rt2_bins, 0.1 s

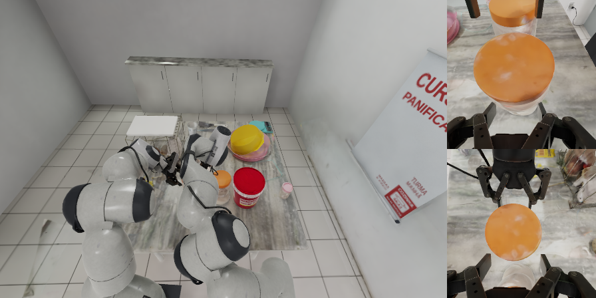R 570 84 271, 5 36 -93, 100 0 5, 80. L 564 196 191, -2 -58 -82, -100 3 0, 70. Camera -71 -50 1129, 70 1 -72, 5 -100 3

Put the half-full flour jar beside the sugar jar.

0 128 127 128 129 127 128 22 128 126 128 128 128 128 52
